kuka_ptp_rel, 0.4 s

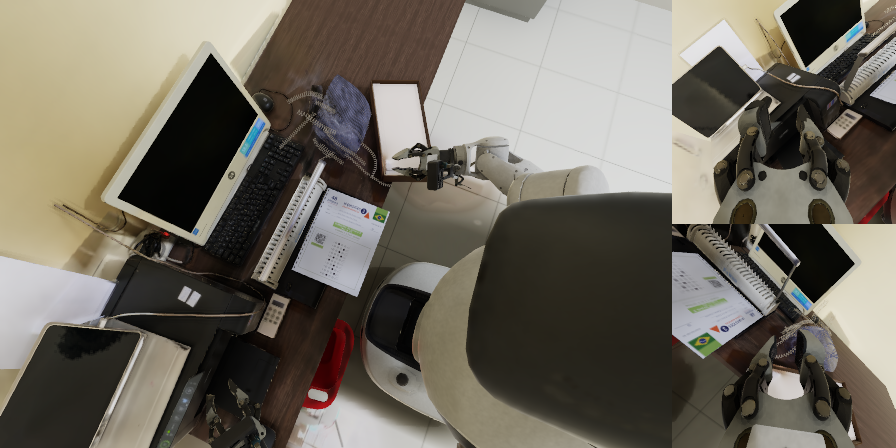R joints -135 -81 130 -124 -109 -35 -34, 275 -350 163, 92 37 -15, 39 -72 58, 26. L joints 98 -74 -120 -125 71 -53 -21, 421 292 276, 85 -50 -17, -53 -75 -40, 32. Camera 275 53 960, 10 -23 -97, -92 -39 0

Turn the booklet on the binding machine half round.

R: PTP_REL {A1 -3.06, A2 -2.19, A3 -5.90, A4 3.97, A5 -12.68, A6 15.44, A7 -10.04}
R: GRIP(25.0)
L: PTP_REL {A1 4.50, A2 6.93, A3 2.00, A4 0.91, A5 12.12, A6 2.11, A7 17.54}
L: GRIP(30.1)
